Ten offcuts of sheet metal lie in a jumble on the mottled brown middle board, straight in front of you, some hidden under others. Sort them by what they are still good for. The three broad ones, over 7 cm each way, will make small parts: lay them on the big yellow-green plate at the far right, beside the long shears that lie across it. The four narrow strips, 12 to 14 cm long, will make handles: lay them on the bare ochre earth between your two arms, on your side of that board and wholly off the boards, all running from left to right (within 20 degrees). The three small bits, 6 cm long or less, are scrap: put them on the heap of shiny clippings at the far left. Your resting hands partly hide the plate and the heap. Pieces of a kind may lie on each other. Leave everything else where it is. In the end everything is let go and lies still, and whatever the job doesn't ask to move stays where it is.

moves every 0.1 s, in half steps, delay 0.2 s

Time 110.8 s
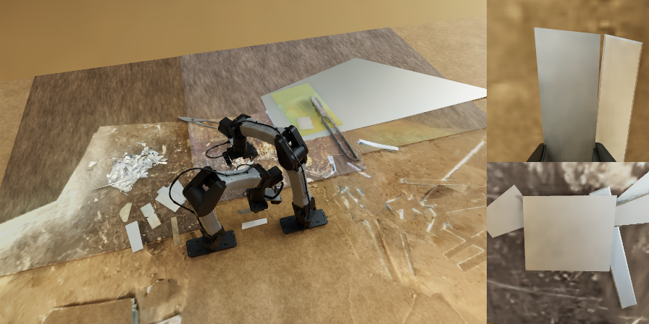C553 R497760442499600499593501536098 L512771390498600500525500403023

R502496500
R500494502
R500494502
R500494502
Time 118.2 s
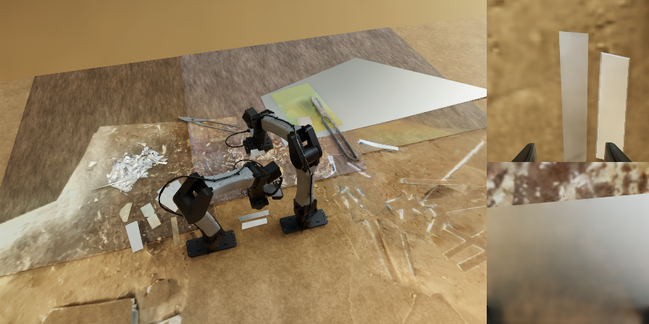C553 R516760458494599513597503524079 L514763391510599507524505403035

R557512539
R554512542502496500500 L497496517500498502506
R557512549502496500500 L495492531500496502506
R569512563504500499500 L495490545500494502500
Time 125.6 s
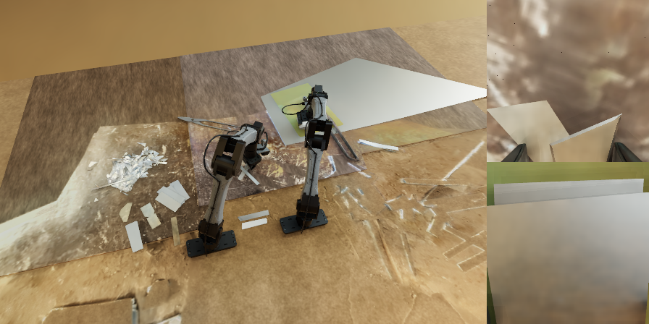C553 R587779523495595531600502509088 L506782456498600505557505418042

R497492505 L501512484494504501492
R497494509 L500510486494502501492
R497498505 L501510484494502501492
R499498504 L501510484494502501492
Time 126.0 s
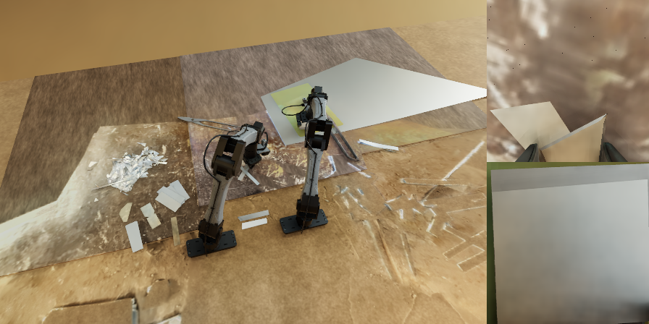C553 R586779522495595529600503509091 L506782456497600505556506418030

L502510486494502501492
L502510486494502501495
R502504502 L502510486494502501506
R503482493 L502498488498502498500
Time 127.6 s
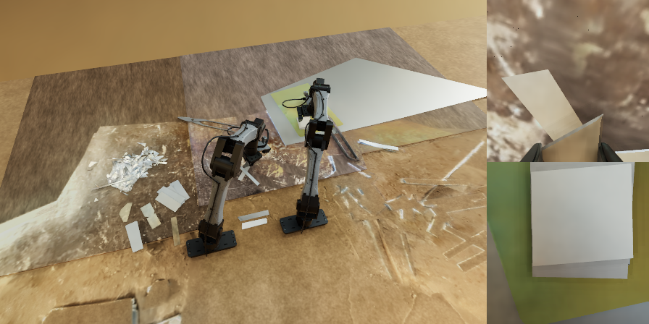C553 R585765517494596527600503509091 L506775454497600505555506417028

R508460497506500497500 L515422518517500491500
R508472497 L512422514515500491500
R508488501 L513422516515498491500
R506500501 L514426522517498491500
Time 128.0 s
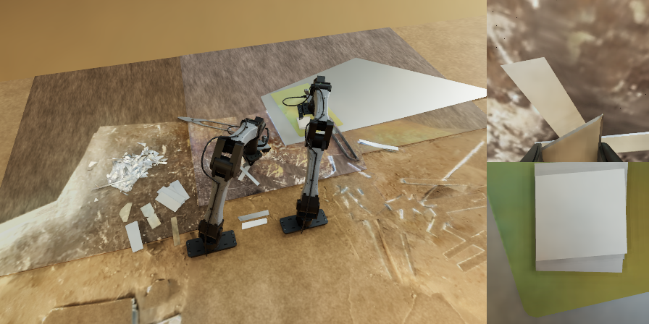C553 R585760517495596529600503509091 L506772453496600503555505417028

R504504499 L514430524518498489500
R502506500 L514434524518498489500
R500508500 L514436522518498489500
R500508500 L514436522517498491500
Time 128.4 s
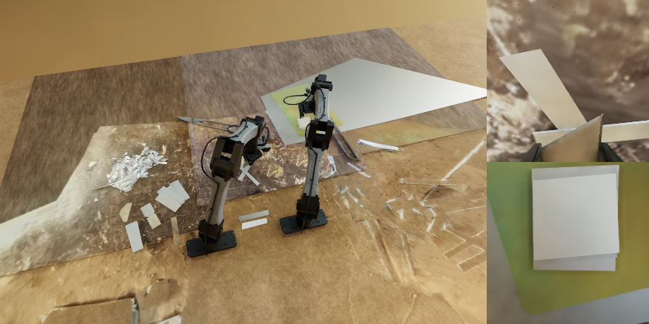C553 R586758517495595530600502509091 L506771452496600502555504417028

R500512500 L513438520517498491500
R500514500 L512446520515500491500
R500514500 L508466511509500494500
R500516500 L505490503
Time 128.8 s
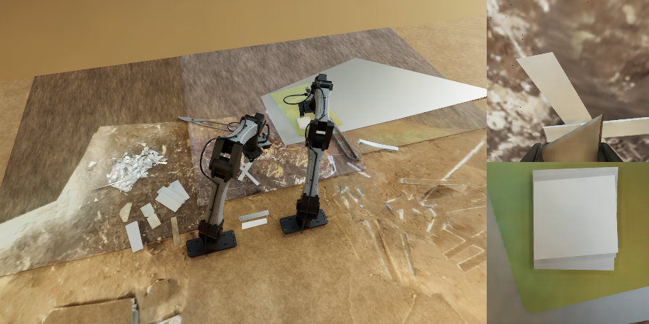C553 R586757517495595531600502509091 L507765454498600508555507417028

R500518498 L502504498
R500518498 L500506498
R500516498 L500506498
R500514498 L500506498
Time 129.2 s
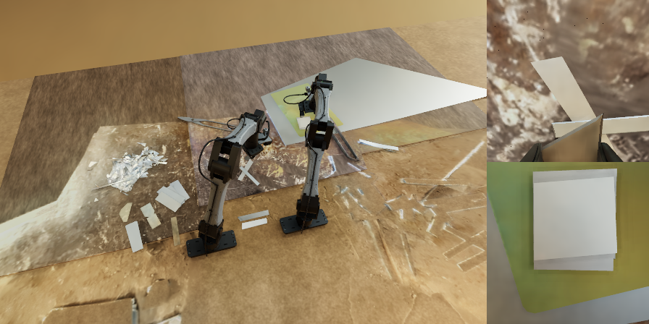C553 R586757517495595531600502509091 L508762455500599511555509417028

R500512498 L500506498
R500510498 L500506498
R500508498 L500506498
R500506500 L500506498
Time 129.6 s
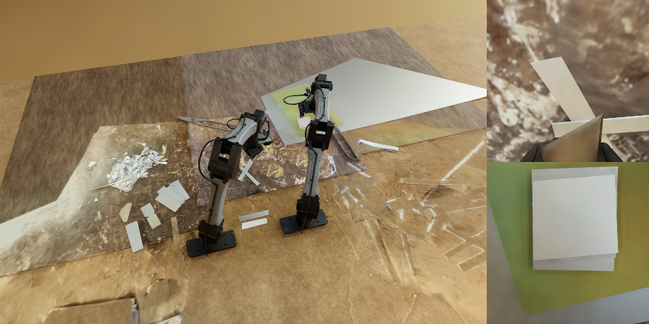C553 R586758517495595530600502509091 L508762455500599511555509417028

L500506498
L500504498
L498504498
L498504498
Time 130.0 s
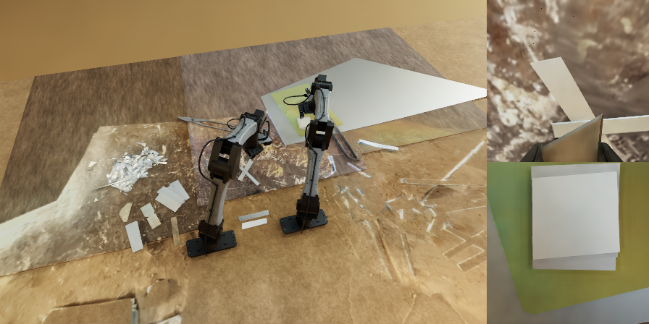C553 R586759517495595530600502509091 L508762455500599511555509417028

L500504498
L471504499498490498500
L445504499500482498500
L422504497499476496500
L403490502505470495500
L401480504509468492500
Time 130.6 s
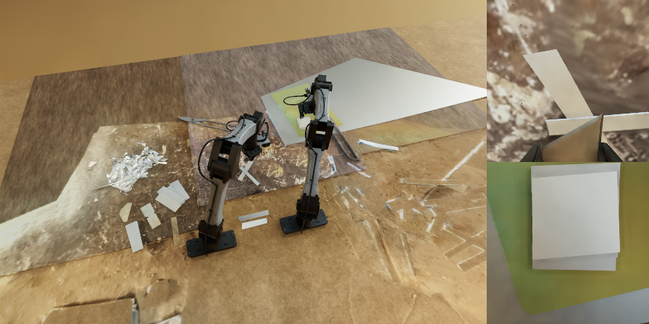C553 R586759517495595529600502509091 L505765454499600508558507419028

R488498488500496500495 L405480504509468492500
R476496478498494500495 L405484502507470493500
R465476461498492500492 L405490500505470495500
R470434481510494498492 L433490499506478497500
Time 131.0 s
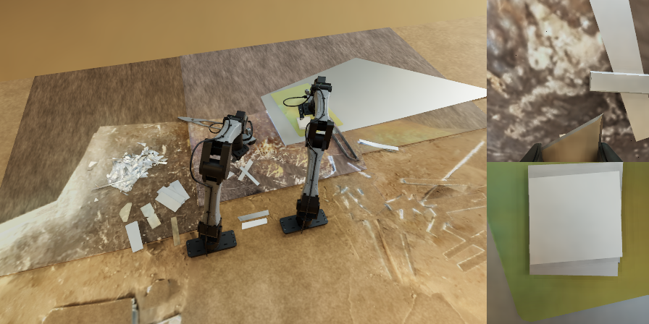C553 R586764516495596527600503509088 L490764454500600510571507430028

R458412477514490498492 L433488501506478497500
R442418467512488498492 L425488500505476495500
R429432451508484497492 L407488501507470495500
R444442467508488497492 L427490500508478497500
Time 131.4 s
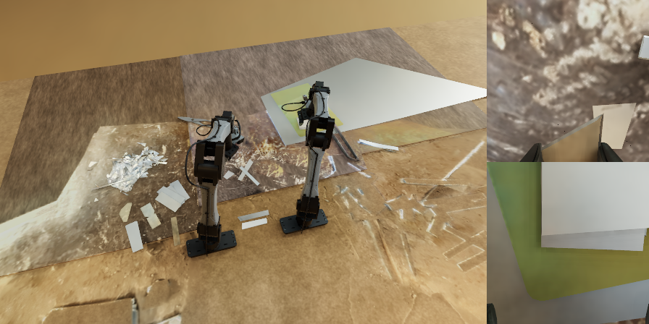C553 R582765510493597522599504511076 L478764454501599510579506439028

R447442464508488497492 L431488499508478497500
R446446456506488497492 L427490498508476497500
R438444445504486497492 L411490499508472497500
R447442464510488498492 L429490498506478497500
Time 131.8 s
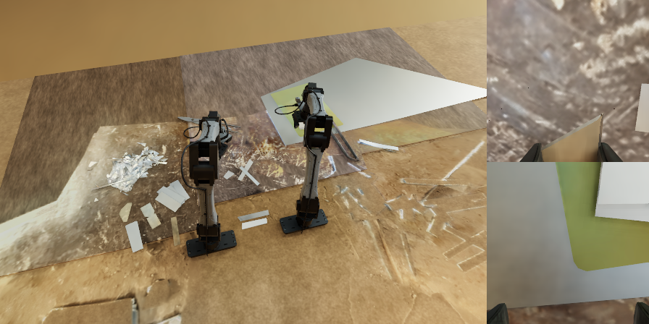C553 R574764503493598519598504518064 L467764454501599512587505450028

R446442466510488498492 L431488497506478497500
R444446457508488499492 L425488498508476497500
R436448446504488497492 L409488499510472496500
R447448462508490499492 L427488502508478499500
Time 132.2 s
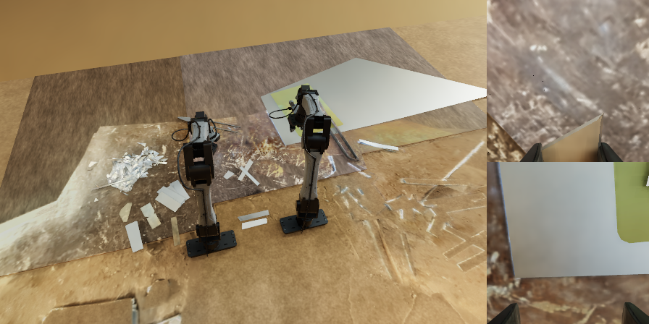C553 R567762497492598517597504523053 L457764454501599513592504460028

R449448462508490499492 L432488503508478499500
R445452452506492499492 L424488507508476499500
R438454443504490497494 L406488508510472498500
R448454458506494499500 L423490511508478499500
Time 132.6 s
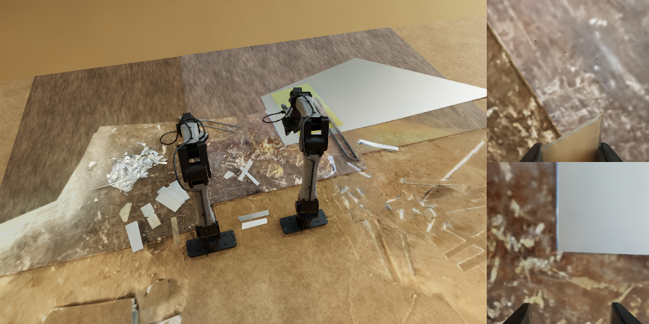C553 R558760488492599514595503531040 L444764452500599514596503474028

R450454458506494499500 L427498510508478499500
R449458448504494499500 L421504511506476497500
R443458439502492498500 L404502508506472497500
R452458453504494499500 L422502507506478499500
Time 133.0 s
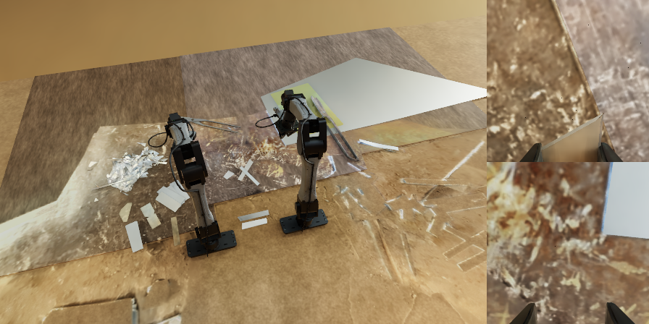C553 R549758481492599512593503537036 L433762453499598518599503486028

R452458453504496499500 L426502504506478499500
R450460445502494500500 L420502507506476499500
R443460437502492500500 L402502506506470499500
R454462453504494501500 L421504503504476499500
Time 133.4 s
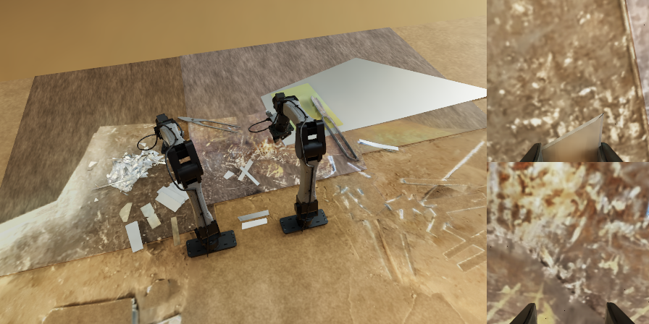C553 R541757474493599509591502542036 L421762453498598520600503498028

R454462453504496499500 L425504500504476499500
R450464445502496500500 L419504501504476499500
R443464437502494498500 L403504500506472499500
R455464451 L422506497504476497500
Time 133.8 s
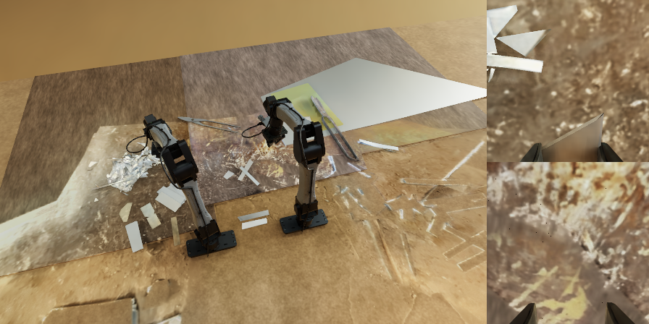C553 R533755466494600506588502548036 L410762454495598522599503511028

R458464452504496501500 L424506496504476497500
R454466445502496500500 L419506499504476497500
R447466436502494500500 L403506500506472499500
R457468450 L422508495504476499500
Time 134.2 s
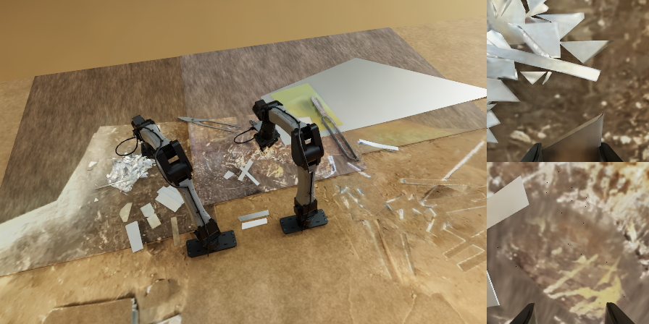C553 R525754459496600504585502553036 L398762454493597523597502523028

R460476452502496502500 L424508492504476499500
R459484448502496500500 L422506495504474499500
R456490444500494500500 L412508496504474499500
R461488450 L421512491502476500500
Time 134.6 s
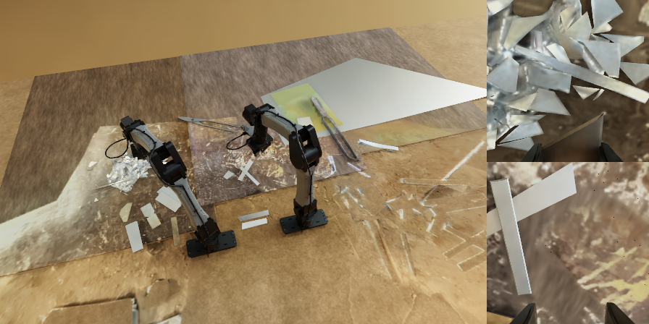C553 R517754452497600502582502557036 L387762454490597524594501535028

R476496464502498500500 L432512491502478500500
R483502472 L444510493502482500500
R487504480502500502500 L448508494502484502500
R489502484 L452510492502486502500
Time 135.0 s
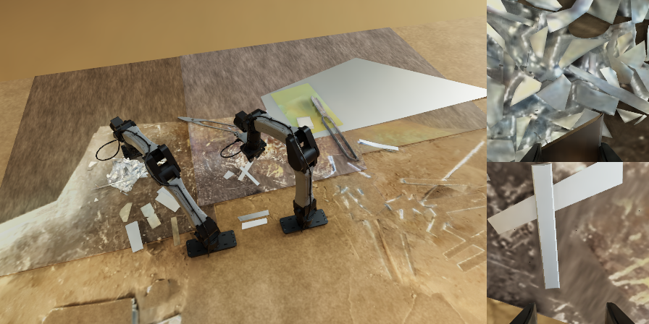C553 R511756445499600499579501561036 L377763454488596524589500545028

R490500488502500502500 L458510489500488500500
R489500486 L460510488500488500500
R490502488502498502500 L462512490500488502500
R492504487 L462512488500490502500
